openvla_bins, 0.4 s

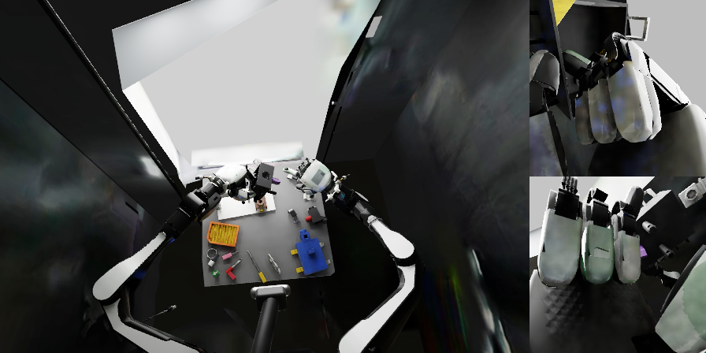R 104 4 1143, -82 35 46, 55 71 44, 69, tips 45 116 73, 50 24 82, 23 78 2, 36 76 -13, 48 75 -28. L -37 53 1054, 90 32 28, 17 -88 45, 2, tips 29 -89 61, 33 -65 66, 9 -85 -1, 27 -83 -16, 40 -82 -29. Camera 1189, -2 -43 -90

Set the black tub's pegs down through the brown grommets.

132 147 170 118 143 124 198 128 128 128 128 128 128 128 128 128 128 128 128 128 128 128 127 128 136 128 99 143 0 128 128 128 128 128 128 128 128 128 128 128 128 128 128 128
